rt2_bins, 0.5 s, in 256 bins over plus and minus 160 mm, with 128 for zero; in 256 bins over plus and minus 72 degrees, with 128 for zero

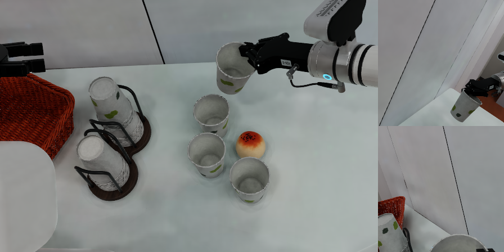R 483 -173 203, 47 80 -38, 81 -56 -18, 3. L 401 153 309, 31 -89 -34, -80 -44 41, 62. Camera 5 -195 806, 47 16 -87, 7 -99 -15

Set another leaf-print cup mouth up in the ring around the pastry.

0 135 114 85 111 137 114 255 128 131 85 137 106 118 0
